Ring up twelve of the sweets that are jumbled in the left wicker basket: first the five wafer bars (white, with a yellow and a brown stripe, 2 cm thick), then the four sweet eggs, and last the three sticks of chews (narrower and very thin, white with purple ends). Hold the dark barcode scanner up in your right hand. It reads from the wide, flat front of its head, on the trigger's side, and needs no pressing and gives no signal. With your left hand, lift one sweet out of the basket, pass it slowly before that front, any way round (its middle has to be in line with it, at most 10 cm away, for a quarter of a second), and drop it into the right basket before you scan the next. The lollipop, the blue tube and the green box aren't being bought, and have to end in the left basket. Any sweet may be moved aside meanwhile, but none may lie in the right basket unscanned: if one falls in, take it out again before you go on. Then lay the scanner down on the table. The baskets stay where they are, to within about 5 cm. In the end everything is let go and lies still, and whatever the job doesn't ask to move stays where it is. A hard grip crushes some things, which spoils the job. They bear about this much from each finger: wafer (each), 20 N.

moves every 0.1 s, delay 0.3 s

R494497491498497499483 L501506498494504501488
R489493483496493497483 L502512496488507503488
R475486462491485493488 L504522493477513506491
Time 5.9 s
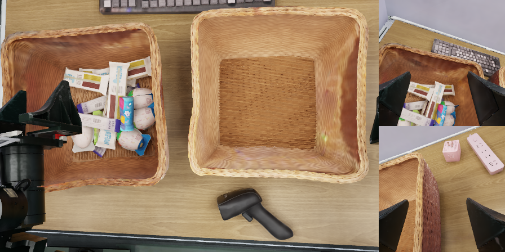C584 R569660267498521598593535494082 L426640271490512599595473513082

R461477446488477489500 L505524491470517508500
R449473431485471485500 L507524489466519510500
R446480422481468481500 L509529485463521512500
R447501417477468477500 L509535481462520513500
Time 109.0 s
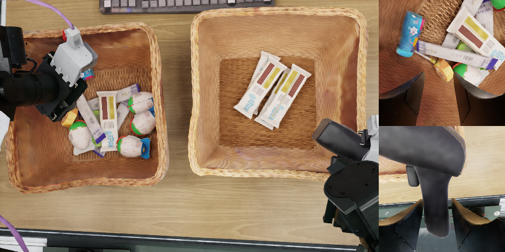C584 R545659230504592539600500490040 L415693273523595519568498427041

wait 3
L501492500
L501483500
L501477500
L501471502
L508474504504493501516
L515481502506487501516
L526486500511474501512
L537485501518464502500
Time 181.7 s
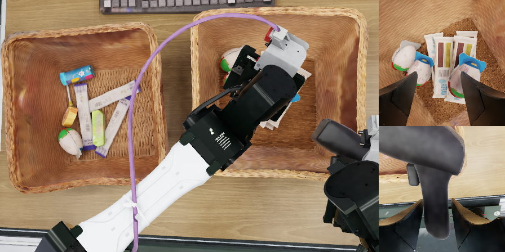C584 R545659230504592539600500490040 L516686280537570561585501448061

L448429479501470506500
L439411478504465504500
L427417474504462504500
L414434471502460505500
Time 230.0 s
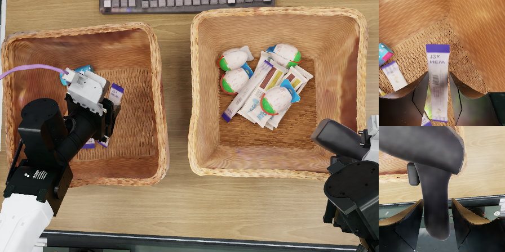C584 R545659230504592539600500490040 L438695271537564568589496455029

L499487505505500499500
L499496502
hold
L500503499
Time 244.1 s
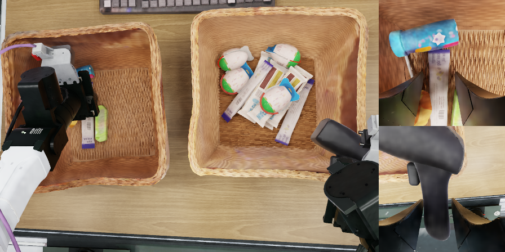C584 R545659230504592539600500490040 L416712276497582556600499507045

L499503498
L499502498
L500502498
L500502498
L500502498
L500503498499501499500
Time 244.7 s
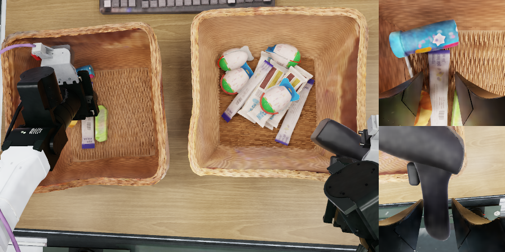C584 R545659230504592539600500490040 L416712276498582557600499506045

L500503498499500499495
L500503498499500499495
L500502498499500499495
L499502498498500500491
L499502497498500500495
L499502497498500500491
L499502497498499500491
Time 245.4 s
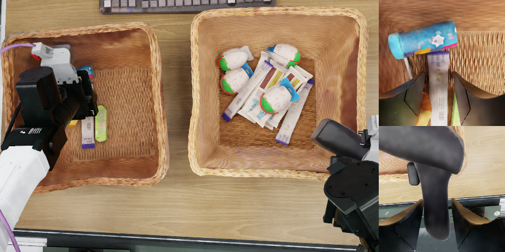C584 R545659230504592539600500490040 L416712276499582557600498505039

L499502497498499500495
L498502496498499500491
L498502495498499500491
L498503495498499500495
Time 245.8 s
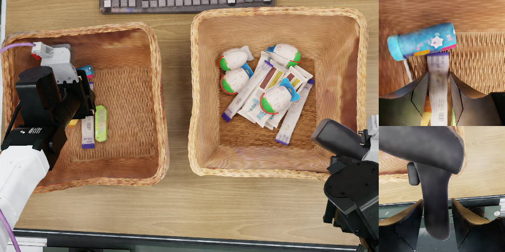C584 R545659230504592539600500490040 L417712277500582558600497505029

L498502495498499501495
L498503495498499500495
L498502495498499500506
L498502495
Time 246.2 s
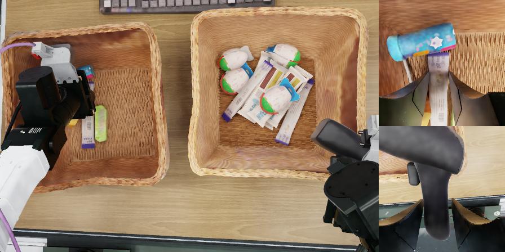C584 R545659230504592539600500490040 L417712277500582558600497504029

L498502496
L498502496
L498502496
L498502496
L499502496
L499495497
L499487498
L501474497
L502461497499500501500
L508444495502504501500
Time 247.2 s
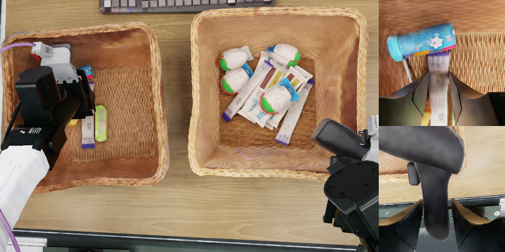C584 R545659230504592539600500490040 L417712277500582558600497505029

L515428501509508501500
L518425510514509500500
L519431516516510500500
L517450518513508499500
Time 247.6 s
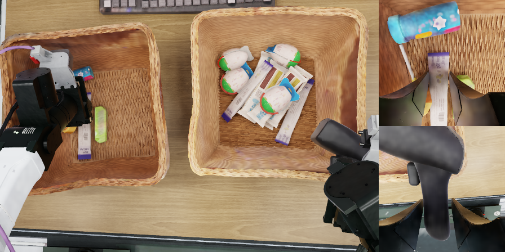C584 R545659230504592539600500490040 L416705269498587549600499505029

L515465517511507499500
L513471518510506499500
L513470521512505499500
L513469522513505499500
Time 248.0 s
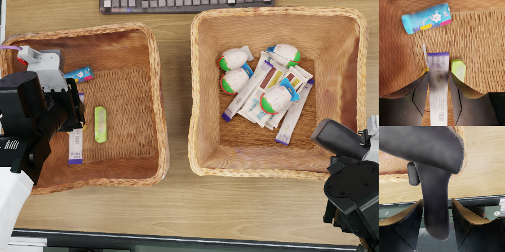C584 R545659230504592539600500490040 L417697268499586551600500502029

L513469524513505499500
L511470523513504499500
L507474519511503499500
L503484513508502499500
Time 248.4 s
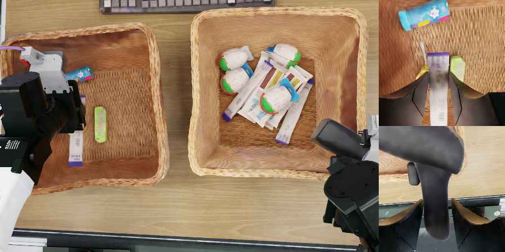C584 R545659230504592539600500490040 L419695269500585553600500500029

L502495506503501499500
L501502502
L500503500
L500503500
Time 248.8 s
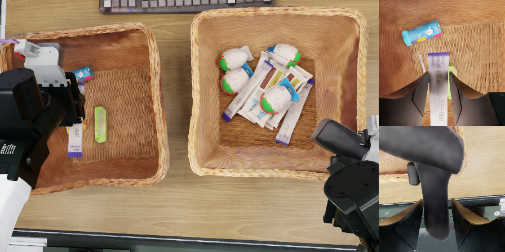C584 R545659230504592539600500490040 L420689273502580560600499498029

L500503500
L500503500
L499503500
L499503500
L499503500
L500502500
hold
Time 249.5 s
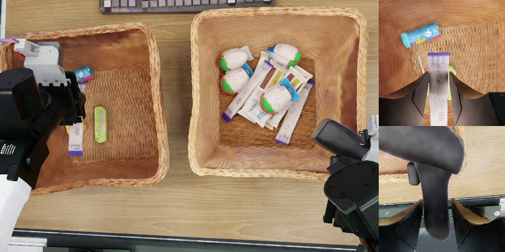C584 R545659230504592539600500490040 L420690273502580560600499497029

hold
hold
hold
hold
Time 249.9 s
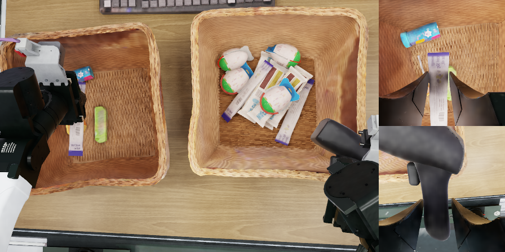C584 R545659230504592539600500490040 L421690274503580560600499496029

L508494498501501500500
L515487498501503500500
L533469496503507500500
L547453495504509500500
L558441491505510500500
L562437488505510500500
L562443484503509501500
L561451482501507501500
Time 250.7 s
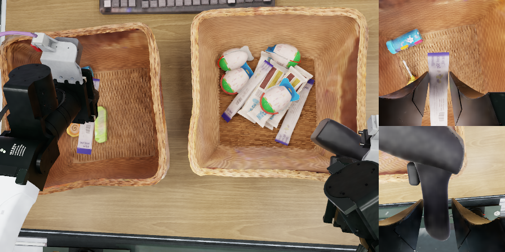C584 R545659230504592539600500490040 L435679275511577563599498484029

L563462483500506502500
L566471486500505502500
L568483489500504502500
L569487491501504502500
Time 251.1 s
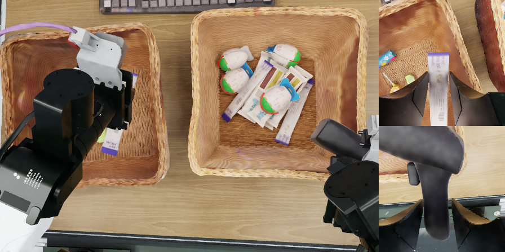C584 R545659230504592539600500490040 L460658273524570567595498468029

L569487493503503501500
L571485497505502500500
L572485498506502499500
L572487500506502499500
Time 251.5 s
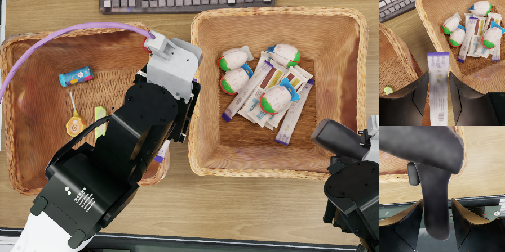C584 R545659230504592539600500490040 L487651269533568565590499456029

L563492501506502499500
L555495503505501499500
L533506507504499501500
L518512513503497501500
